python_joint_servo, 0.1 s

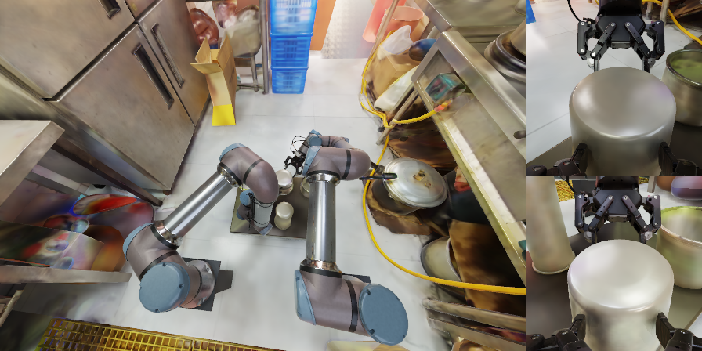R joints 86 -5 43 -84 -63 25, 655 -78 174, -59 49 -65, 64 76 0, 74. L joints 52 -5 106 -241 -92 -178, 563 0 173, 58 -49 -65, -64 -77 0, 74. Camera 61 -18 1204, 48 10 -87, 9 -99 -6
right.servo_j([1.496, -0.089, 0.753, -1.459, -1.104, 0.444])
right.gripper.move(0.074)
left.servo_j([0.903, -0.084, 1.847, -4.208, -1.599, -3.110])
left.gripper.move(0.074)

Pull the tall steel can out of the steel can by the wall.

right.servo_j([1.499, -0.078, 0.742, -1.454, -1.103, 0.442])
right.gripper.move(0.073)
left.servo_j([0.902, -0.072, 1.835, -4.212, -1.600, -3.109])
left.gripper.move(0.073)
